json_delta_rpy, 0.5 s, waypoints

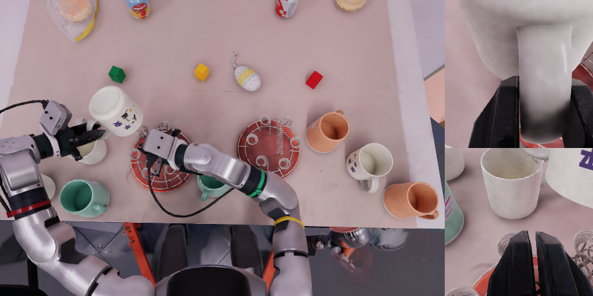R 321 162 171, 27 88 -39, 96 -29 1, 4. L 359 260 194, 47 -70 -54, -68 -68 29, 19. Camera 137 -5 853, 26 -3 -97, -2 -100 2

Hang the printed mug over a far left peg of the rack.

{"right": {"position": {"x": 2.5, "y": -6.1, "z": -11.0}, "rotation": {"roll": -2.1, "pitch": 1.7, "yaw": -1.1}}, "left": {"position": {"x": -0.4, "y": -0.1, "z": -18.1}, "rotation": {"roll": -0.5, "pitch": 0.3, "yaw": -0.2}, "grip": 0.00}}
